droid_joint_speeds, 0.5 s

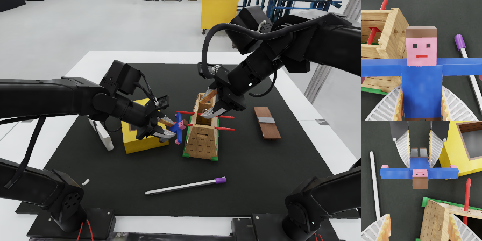R joints 39 69 72 -61 -24 -52, 185 -52 274, 13 62 -78, 98 5 20, 41. L joints -34 65 40 -21 35 43, 197 38 183, 15 -79 -60, -98 -6 -16, 25. Camera -208 -4 563, 76 3 -65, 4 -100 0

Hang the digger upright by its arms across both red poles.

[0.00, 0.00, -0.01, 0.01, 0.00, 0.00, 0.54, -0.03, 0.03, -0.02, 0.12, 0.04, -0.04, 1.00]
